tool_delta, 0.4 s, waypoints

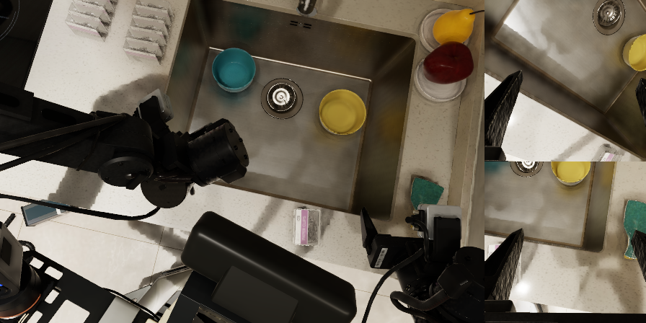R 237 551 -1, 4 71 70, 100 0 -6, 89. L -69 582 127, 12 87 47, 86 -33 40, 93. Camera 903, 0 99 16, 100 0 0

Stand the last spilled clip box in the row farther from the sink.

R500500500500500500501 L366552485509472458501
